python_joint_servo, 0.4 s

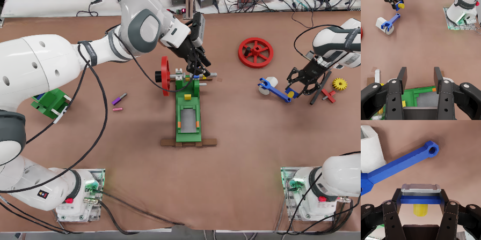R joints -9 8 6 -135 21 120 23, 405 -475 114, -34 34 -88, -63 -77 -6, 57. L joints -24 9 -22 -106 -46 128 72, 384 -51 360, -22 -64 -74, -98 12 19, 43. Camera -47 30 1042, 33 2 -94, -1 -100 -3
right.servo_j([-0.158, 0.132, 0.105, -2.364, 0.361, 2.099, 0.393])
right.gripper.move(0.057)
left.servo_j([-0.428, 0.164, -0.379, -1.858, -0.796, 2.240, 1.260])
left.gripper.move(0.043)

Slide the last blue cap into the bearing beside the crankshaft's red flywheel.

right.servo_j([-0.120, -0.028, 0.145, -2.435, 0.620, 1.966, 0.635])
right.gripper.move(0.016)
